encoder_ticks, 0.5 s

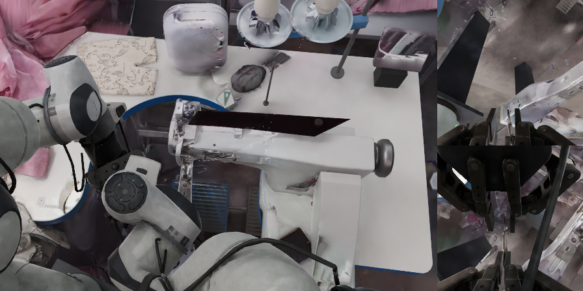R joints 42 17 24 -125 -18 152 23, 254 253 129, 12 18 -98, 82 -57 0, 6. L joints 9 -5 5 -153 -23 117 -21, 281 298 114, -35 -45 -82, 79 -61 0, 27. Camera 91 -32 1200, 33 15 -93, 42 -91 0
2524,2245,2317,620,1846,3774,2315,6,2155,1989,2110,302,1787,3374,1807,27

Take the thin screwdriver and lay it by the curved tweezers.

2524,2245,2317,620,1846,3774,2315,0,2156,2015,2109,316,1772,3372,1813,26
